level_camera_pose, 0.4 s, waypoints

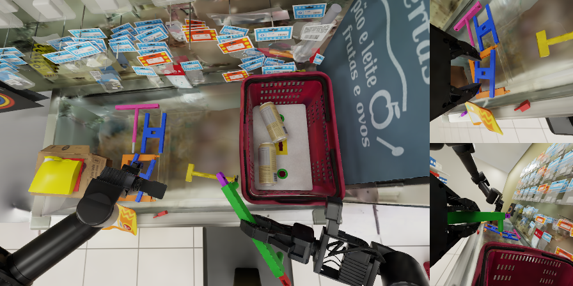R 4 610 -68, -94 20 29, 29 91 30, 29. L -413 799 72, -31 94 12, -33 1 -94, 68. Camera 882, -13 96 24, 99 13 0
R501652233406520529529591530029 L397700268469594512467501406068

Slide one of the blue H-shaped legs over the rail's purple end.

R501652233406520529529591530000 L391713268469594512466501406069
